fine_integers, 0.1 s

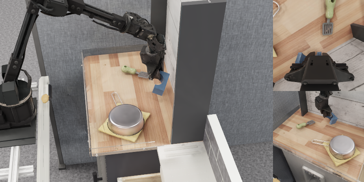R 393 62 56, 20 11 -97, 48 86 19, 16. Camera 203 -828 837, 10 72 -68, 99 -15 0
39317,6235,5613,7628,28648,2359,1581

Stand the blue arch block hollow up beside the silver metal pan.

38052,5241,4942,13138,29090,5299,954
